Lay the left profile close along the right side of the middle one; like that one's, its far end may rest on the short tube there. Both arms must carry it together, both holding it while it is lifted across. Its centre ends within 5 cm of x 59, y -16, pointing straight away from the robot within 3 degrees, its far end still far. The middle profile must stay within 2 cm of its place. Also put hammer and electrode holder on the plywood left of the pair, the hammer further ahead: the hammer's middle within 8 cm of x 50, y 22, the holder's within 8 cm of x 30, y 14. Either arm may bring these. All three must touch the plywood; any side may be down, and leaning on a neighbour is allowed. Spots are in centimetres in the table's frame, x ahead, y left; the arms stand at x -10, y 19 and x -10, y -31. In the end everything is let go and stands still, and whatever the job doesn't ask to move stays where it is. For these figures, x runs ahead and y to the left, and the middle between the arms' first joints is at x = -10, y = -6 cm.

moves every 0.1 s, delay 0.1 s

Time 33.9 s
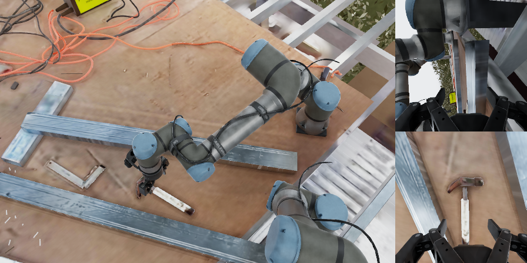C560 R457791362500600500552500585088 L537801282511522597494598479088

L502501499501499497500
hold
hold
hold
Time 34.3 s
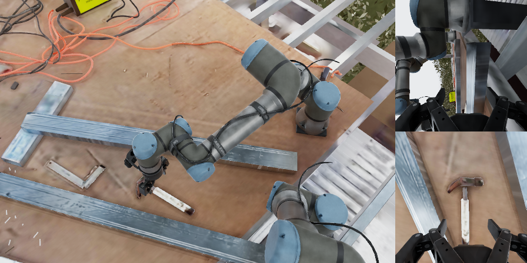C560 R457791362500600500552500585088 L538801282511521597495598480088

hold
L501505503
L501510507
L502514510
L502514510501499500500
L502511507
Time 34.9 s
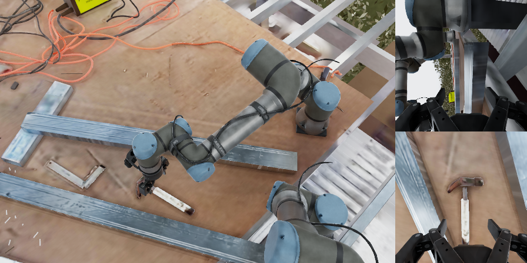C560 R457791362500600500552500585088 L538805285511521597495598480088

L501510508
L501510510500499501500
L502512513
L502511512
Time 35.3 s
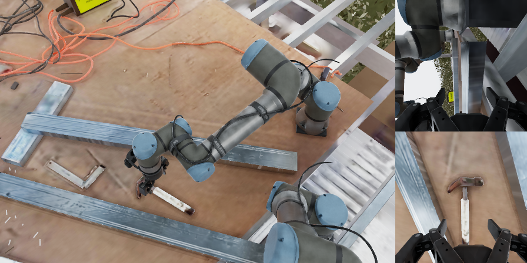C560 R457791362500600500552500585088 L539809289509520597495598480088

L502510511500499500500
L501509513
L501508515500498500500
L501507513
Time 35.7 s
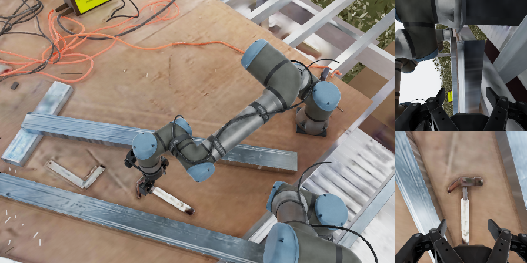C560 R457791362500600500552500585088 L539812293508520598495598480088

L501505513
L501504513
L501503516
L500502512
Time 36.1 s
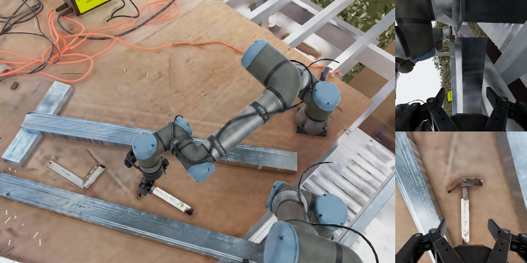C560 R457791362500600500552500585088 L540814298507520598495598480088

L500502512
L500502513
L501503517
L501502513
